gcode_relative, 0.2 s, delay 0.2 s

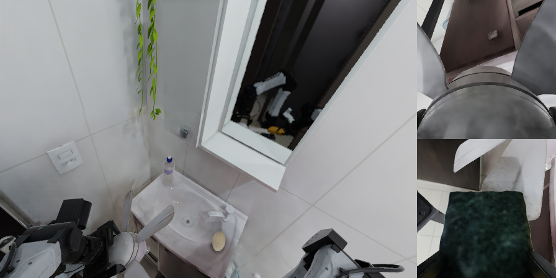R 46 14 226, 48 37 -80, 68 -73 7, 58. L 265 100 150, 3 -52 -86, 100 8 -1, 93. Camera 48 23 763, 67 -42 -61, -39 -90 19

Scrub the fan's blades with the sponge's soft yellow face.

T1 G91 G1 X-5.8 Y0.2 Z0.7 A0.2 B0.1 C0.3 S42.3
T2 G91 G1 X1.5 Y-0.1 Z-0.9 A0.1 B-0.7 C-0.5 S74.4
